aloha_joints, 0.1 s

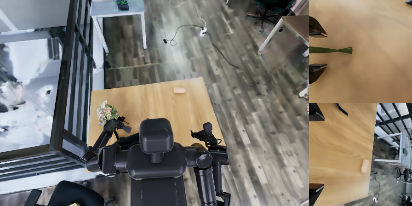R joints 59 -7 -40 -161 -21 47 32, 256 -317 300, 79 24 -57, 27 -96 -2, 107. L joints -6 41 -31 -82 -64 -8 -38, 462 284 29, 51 -13 -85, -69 54 -49, 51. Camera -156 6 1469, 48 -2 -88, -6 -100 -1
[-0.101, 0.716, -0.542, -1.438, -1.119, -0.145, -0.668, 0.47, 1.033, -0.117, -0.699, -2.802, -0.374, 0.826, 0.564, 1.00]

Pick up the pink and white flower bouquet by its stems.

[-0.113, 0.705, -0.550, -1.414, -1.125, -0.150, -0.658, 0.47, 1.033, -0.117, -0.699, -2.802, -0.374, 0.826, 0.564, 1.00]
